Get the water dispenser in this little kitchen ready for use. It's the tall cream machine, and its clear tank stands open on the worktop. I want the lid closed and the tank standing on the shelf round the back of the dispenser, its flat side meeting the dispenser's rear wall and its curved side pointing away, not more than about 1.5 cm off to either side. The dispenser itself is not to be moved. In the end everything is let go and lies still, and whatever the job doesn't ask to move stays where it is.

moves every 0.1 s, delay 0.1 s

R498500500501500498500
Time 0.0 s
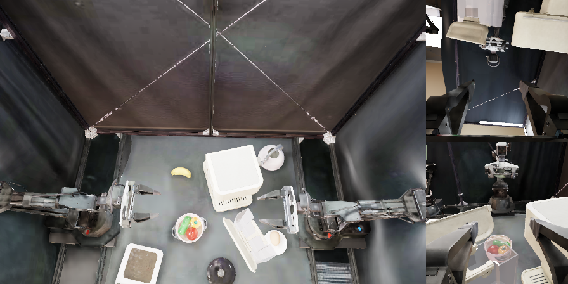C564 R540733302400495501501502600064 L459735307600496499502511599065

R495498500501500495500
R490498499503500489500
R486495499504499485500
R486497497504498482500
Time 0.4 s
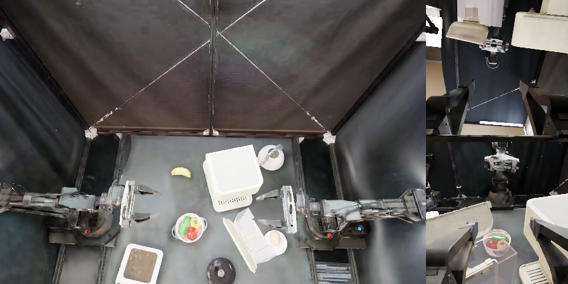C564 R539733302400504501501500600064 L459735307600496499502511599065

R487496495505497480500
R490497492505495479500
R492498490504494480500
R495498488503493481500
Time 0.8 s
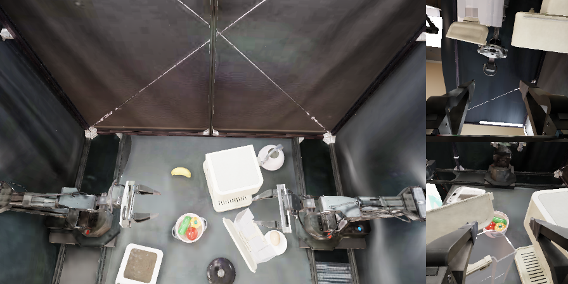C564 R535734300404528498496493600064 L459735307600496499502511599065

R497498487503492481500
R500497485503491481500
R502498484503490481500
R504497484503489481500
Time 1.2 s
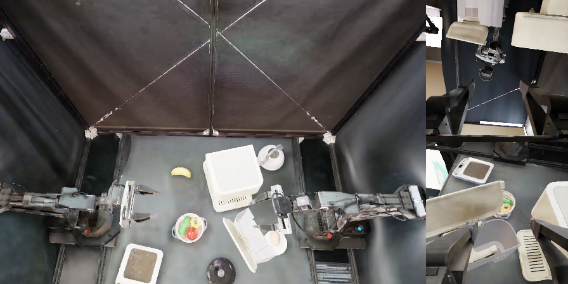C564 R534735297414551492485491598064 L459735307600496499502511599065

R506497482503488482500
R508496482502488482500
R508495482501488484500
R506495486501491489500
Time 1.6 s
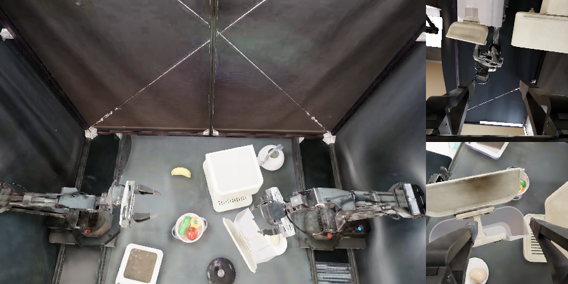C564 R537735292430570484470492595064 L459735307600496499502511599065

R505494488500492492500
R505493489500492493500
R506493489500492492500
R506494490500493493500
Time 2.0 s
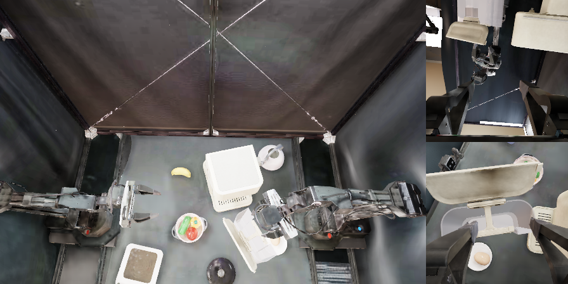C564 R539735289442578479460495592064 L459735307600496499502511599065

R505494490500493493500
R505494490500493493500
R504494492500495496500
R502494494500497499500
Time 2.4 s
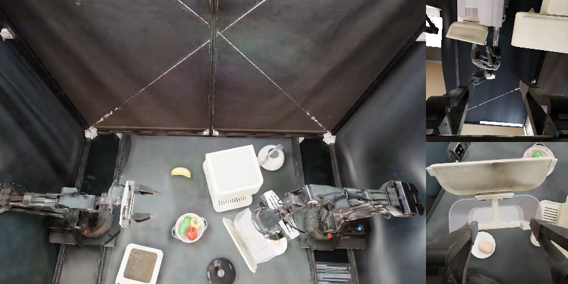C564 R541735287451584476454499589064 L459735307600496499502511599065

R501494495
R500494495
R500495496
R500495496
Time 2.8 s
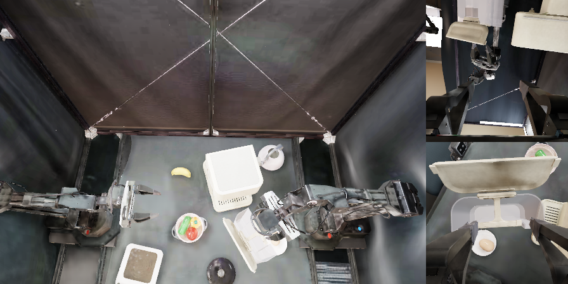C564 R541735287452584475453499588064 L459735307600496499502511599065

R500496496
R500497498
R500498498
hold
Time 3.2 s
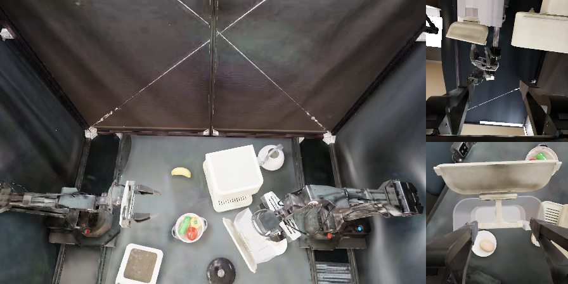C564 R541734286452584475452499588064 L459735307600496499502511599065

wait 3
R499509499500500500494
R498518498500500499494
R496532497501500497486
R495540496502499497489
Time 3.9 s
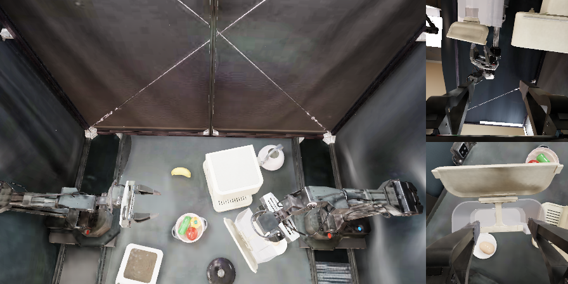C564 R540737285451584474452499588057 L459735307600496499502511599065

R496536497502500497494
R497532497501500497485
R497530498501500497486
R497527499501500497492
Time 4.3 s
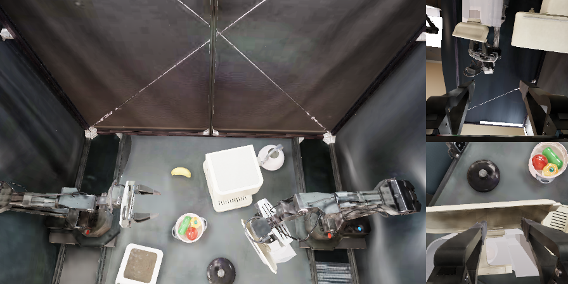C564 R538747284453585475451499587039 L459735307600496499502511599065

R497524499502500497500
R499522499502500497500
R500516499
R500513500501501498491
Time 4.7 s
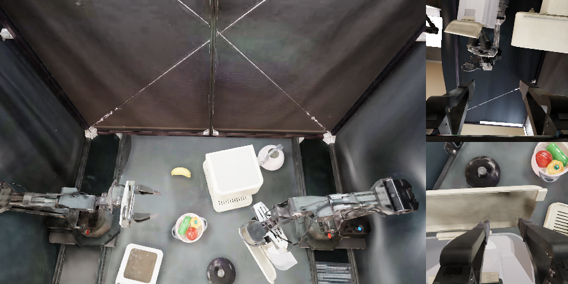C564 R536753283455586476451499587034 L459735307600496499502511599065

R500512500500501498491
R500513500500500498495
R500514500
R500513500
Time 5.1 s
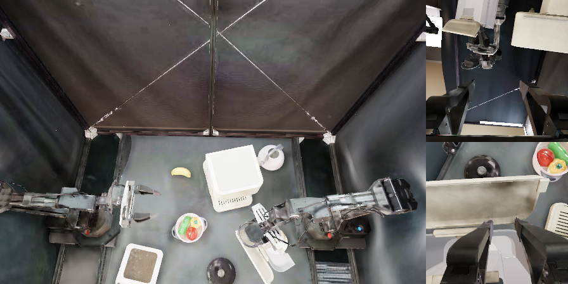C564 R535756282456586476452500588026 L459735307600496499502511599065

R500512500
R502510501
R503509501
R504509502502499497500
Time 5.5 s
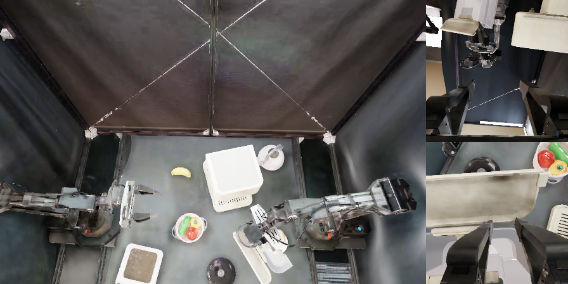C564 R534757282455586476452500588026 L459735307600496499502511599065

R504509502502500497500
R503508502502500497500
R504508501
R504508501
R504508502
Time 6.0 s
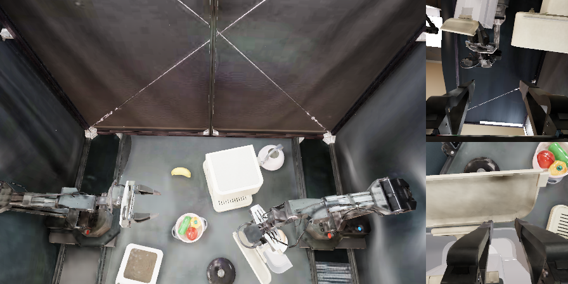C564 R534757282455586476452499588026 L459735307600496499502511599065

R504508502
R504507502
R503507502
R504508502
R503507502
R504508502
R504508502
R506507503
R509506505
R513504507
R515503509
R517503511
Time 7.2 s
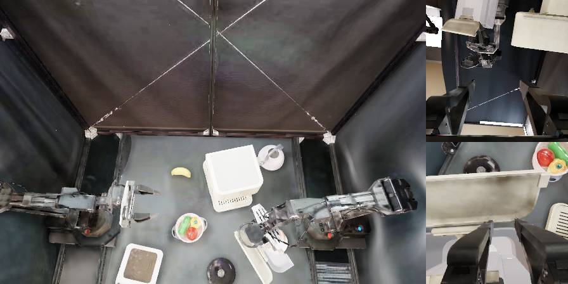C564 R536756282455586476452499588025 L459735307600496499502511599065

R518502511
R518502511
R517502510
R513503508
